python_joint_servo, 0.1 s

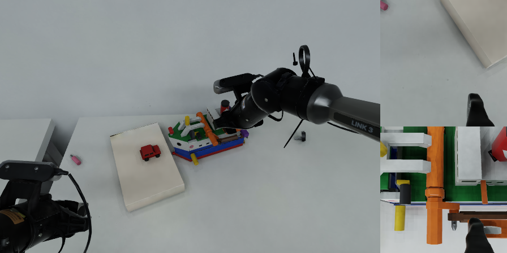R joints 30 115 -91 -8 43 15, 452 -69 145, 46 15 -88, 32 -95 0, 41. L joints -4 51 -30 -6 36 6, 224 261 175, 60 -8 -79, -13 -99 0, 33. Camera 37 36 585, 68 1 -73, -1 -100 -3
right.servo_j([0.525, 2.007, -1.592, -0.147, 0.743, 0.256])
right.gripper.move(0.041)
left.servo_j([-0.073, 0.899, -0.524, -0.097, 0.620, 0.105])
left.gripper.move(0.033)

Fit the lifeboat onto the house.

right.servo_j([0.524, 2.022, -1.574, -0.141, 0.710, 0.243])
right.gripper.move(0.000)
left.gripper.move(0.034)
